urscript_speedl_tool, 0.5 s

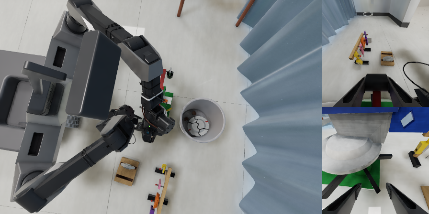R -121 920 61, 57 82 -8, -12 -1 -99, 50. L -59 796 -23, -14 77 -62, -98 0 22, 36. Camera 1080, 0 99 16, 100 0 0

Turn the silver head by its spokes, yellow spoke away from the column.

speedl(in_tool([-0.004, -0.008, 0.031, 0.00, 0.01, 0.01]), a=5) # right
rq_move(179) # right
speedl(in_tool([0.000, 0.001, 0.000, 0.00, 0.00, 0.00]), a=5) # left
rq_move(255) # left
